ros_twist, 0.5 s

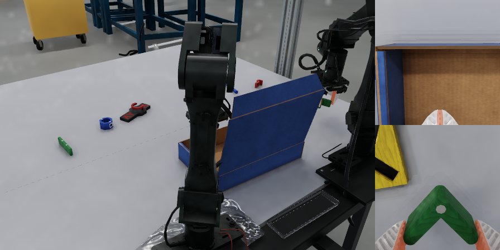R 220 -419 74, 4 -3 -100, -35 -94 1, 49. L 261 91 92, 25 -1 -97, -5 -100 0, 0. Camera -404 589 625, 71 -48 -51, -56 -83 0

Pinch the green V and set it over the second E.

right_twist: {linear: {x: 0.075, y: 0.023, z: -0.016}, angular: {x: 0.06, y: 0.04, z: -0.70}}
right_gripper: {position: 0.047}
left_twist: {linear: {x: 0.000, y: 0.000, z: 0.000}, angular: {x: 0.00, y: 0.00, z: 0.00}}
left_gripper: {position: 0.000}
